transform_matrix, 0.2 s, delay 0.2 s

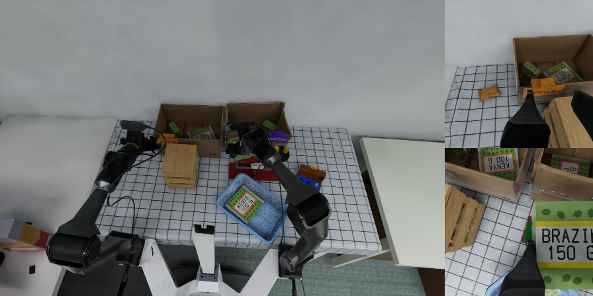R 368 -89 211, 39 13 -91, 33 -94 1, 66. L 361 267 267, 82 -7 -57, -9 -100 0, 48. Camera -155 -40 1026, 54 3 -84, 7 -100 2
right matrix: 0.856 0.333 0.395 0.368 0.306 -0.943 0.133 -0.089 0.416 0.007 -0.909 0.211; gripper: 0.066
left matrix: 0.567 -0.086 0.819 0.361 -0.051 -0.996 -0.069 0.267 0.822 -0.002 -0.569 0.267; gripper: 0.048

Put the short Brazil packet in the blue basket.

right matrix: 0.848 0.342 0.405 0.369 0.309 -0.940 0.146 -0.085 0.431 0.001 -0.903 0.213; gripper: 0.089
left matrix: 0.567 -0.086 0.819 0.361 -0.051 -0.996 -0.069 0.267 0.822 -0.003 -0.569 0.267
